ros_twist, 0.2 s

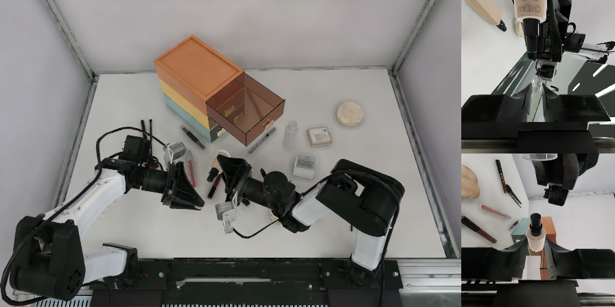R 264 58 150, 43 90 -4, 11 -1 99, 37. L 147 112 170, -5 -94 -35, -2 -34 94, 21. Camera -173 7 949, 51 3 -86, 0 -100 -3

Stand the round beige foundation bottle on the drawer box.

right_twist: {linear: {x: 0.000, y: 0.000, z: 0.000}, angular: {x: -0.01, y: 0.01, z: 0.01}}
right_gripper: {position: 0.022}
left_twist: {linear: {x: 0.000, y: 0.000, z: 0.000}, angular: {x: 0.00, y: 0.00, z: 0.00}}
left_gripper: {position: 0.006}
